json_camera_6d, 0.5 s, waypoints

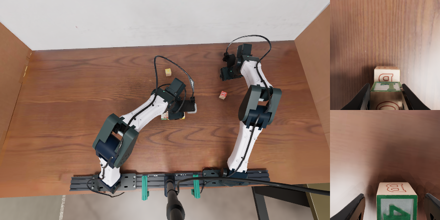R 340 -193 958, -6 0 100, 98 -21 6, 54. L 81 14 846, 44 28 85, 4 94 -33, 29. Camera 864, -1 -33 -94
{"right": {"position": [0.340, -0.193, 0.958], "rotation": [-0.206, -0.979, -0.009, 0.976, -0.206, 0.065], "gripper": 0.054}, "left": {"position": [0.081, 0.014, 0.846], "rotation": [0.897, -0.179, -0.404, 0.040, 0.943, -0.329], "gripper": 0.029}}

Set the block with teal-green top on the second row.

{"right": {"position": [0.340, -0.196, 0.956], "rotation": [-0.206, -0.978, -0.014, 0.976, -0.206, 0.062], "gripper": 0.020}, "left": {"position": [0.082, 0.012, 0.844], "rotation": [0.897, -0.178, -0.405, 0.040, 0.944, -0.328], "gripper": 0.066}}
